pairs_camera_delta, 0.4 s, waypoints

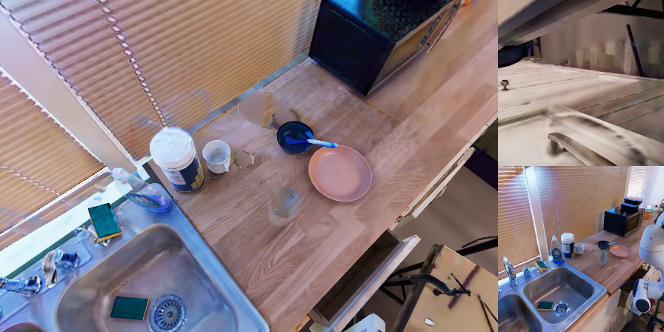R 326 435 822, 39 -31 87, -50 72 48, 28. Camera 1025, 0 -44 -90

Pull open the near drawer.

position x=+1 y=+1 z=-1 rotation rx=-0.1 ry=-0.2 rz=+0.3 grip=-1
